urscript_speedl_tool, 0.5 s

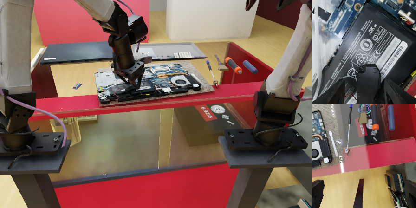R 325 115 709, -2 88 47, 100 0 3, 90. L -76 377 697, 17 96 23, 77 1 -63, 42. Camera 417, 1 55 83, 100 -2 0

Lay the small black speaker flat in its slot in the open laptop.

speedl(in_tool([0.000, 0.000, 0.000, 0.00, 0.00, 0.00]), a=5) # right
rq_move(0) # right
speedl(in_tool([0.000, -0.001, 0.001, 0.00, 0.00, -0.01]), a=5) # left
rq_move(132) # left
